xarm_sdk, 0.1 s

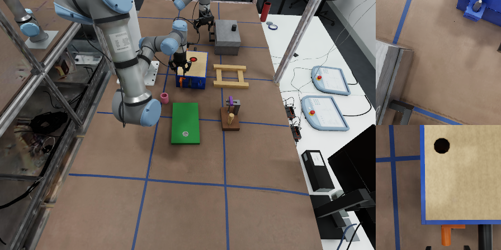R 320 -158 145, 0 0 -100, 100 -5 0, 42. L 454 328 150, 2 7 -100, -94 -33 -4, 88. Camera 421 -1147 986, -3 58 -82, 100 6 1
right.set_servo_cartesian([320.2, -158.4, 145.2, 179.8, 0.0, 87.2])
right.set_gripper_position(408)
left.set_servo_cartesian([453.5, 328.0, 149.6, -177.6, 3.3, -70.7])
left.set_gripper_position(850)

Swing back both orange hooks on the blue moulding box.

right.set_servo_cartesian([320.1, -158.7, 145.2, 179.8, 0.0, 87.2])
right.set_gripper_position(404)
left.set_servo_cartesian([383.3, 231.9, 144.5, -179.1, 1.6, -84.8])
